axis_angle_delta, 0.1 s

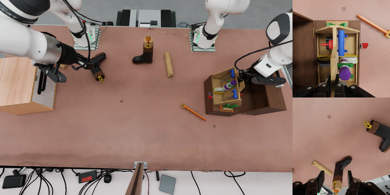R 490 -234 416, -33 32 -89, -60 -80 -6, 49. L 498 567 280, 0 0 -100, -8 -100 0, 9. Camera 836 32 936, -32 -1 -95, -2 100 0

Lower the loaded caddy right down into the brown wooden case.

right position: 0.0 0.0 0.0; gripper: 5.0
left position: 0.0 0.0 -2.8; rotation: 0.18 0.98 -0.12 0.2; gripper: 0.0
